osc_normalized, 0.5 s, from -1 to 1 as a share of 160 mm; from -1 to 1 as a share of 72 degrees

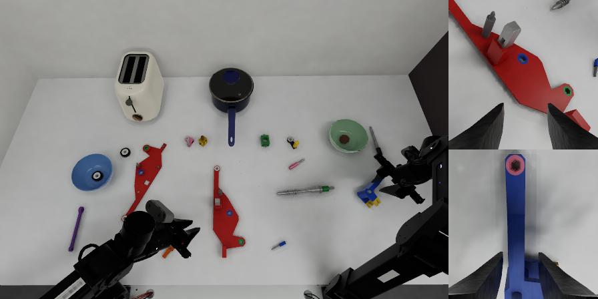R 304 -473 46, 5 21 -98, -78 -60 -17, 30. L 172 91 95, 36 -72 -59, -60 -67 43, 33. Camera 56 -1 805, 44 1 -90, 0 -100 -1

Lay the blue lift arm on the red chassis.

[0.006, 0.013, -0.052, 0.000, 0.000, 0.000, 0.33, 0.000, 0.000, 0.000, 0.000, 0.000, 0.000, 0.23]
